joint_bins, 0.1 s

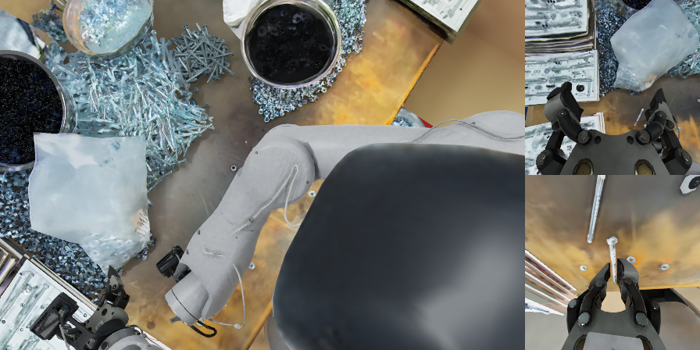R joints -4 -113 -42 -62 117 49 -17, 281 149 37, 2 5 -100, -27 -96 -5, 10. L joints 88 -84 -94 -126 78 -7 -64, 462 255 256, 81 -9 -58, -12 -99 -1, 121. Camera 202 30 1071, 11 -18 -98, -86 -51 0

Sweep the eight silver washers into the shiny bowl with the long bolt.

125 127 126 131 126 128 130 11 128 128 128 128 128 128 128 255
